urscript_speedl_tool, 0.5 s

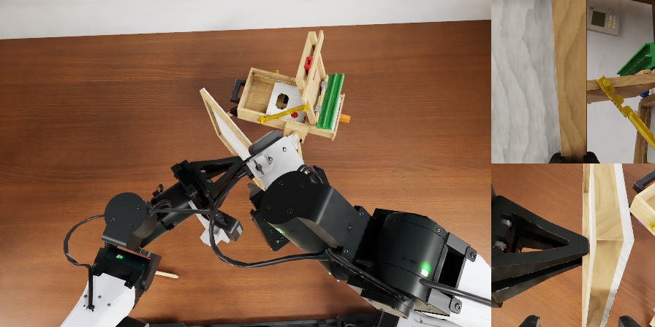R 27 539 183, -43 66 62, 81 -2 58, 34. L -16 617 240, 82 -6 57, 18 97 -15, 9. Camera 896, 0 93 37, 100 0 0

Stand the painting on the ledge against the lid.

speedl(in_tool([0.000, 0.000, 0.009, 0.00, -0.01, 0.00]), a=5) # right
rq_move(163) # right
speedl(in_tool([0.000, 0.000, 0.000, 0.00, 0.00, 0.00]), a=5) # left
rq_move(255) # left
